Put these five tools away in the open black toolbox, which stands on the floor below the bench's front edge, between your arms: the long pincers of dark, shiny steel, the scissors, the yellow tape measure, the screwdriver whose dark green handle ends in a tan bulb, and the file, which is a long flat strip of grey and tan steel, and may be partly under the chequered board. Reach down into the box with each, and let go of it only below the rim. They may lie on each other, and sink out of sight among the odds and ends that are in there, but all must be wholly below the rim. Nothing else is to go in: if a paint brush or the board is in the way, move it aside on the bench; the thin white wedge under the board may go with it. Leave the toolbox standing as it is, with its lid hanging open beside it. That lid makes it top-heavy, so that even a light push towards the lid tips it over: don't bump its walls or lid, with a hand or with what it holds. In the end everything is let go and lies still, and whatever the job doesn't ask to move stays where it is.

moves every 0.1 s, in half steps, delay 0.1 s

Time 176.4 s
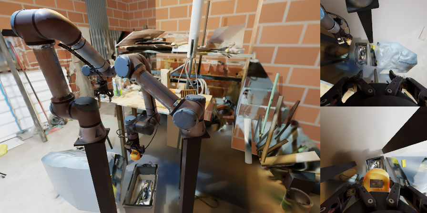C523 R453701477504600508405502531077 L390613536500600500400500510087

R440698606510486502490
R453722608510484500490
R468680586508488500490
R480710590510486500490
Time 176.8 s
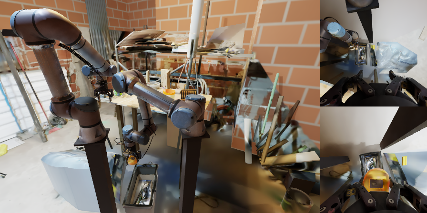C523 R445726490503599512403500525077 L390613536500600500400500510087

R498730588510484500490
R518758586512482498490
R520708566510486498490
R538710556510486498490
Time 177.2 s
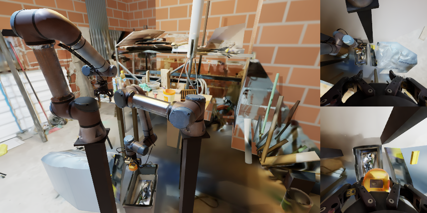C523 R445753500502599517402499519077 L390613536500600500400500510087

R550704544510486498490
R562702536510486498490
R568690526510488496490
R566660516508490496490
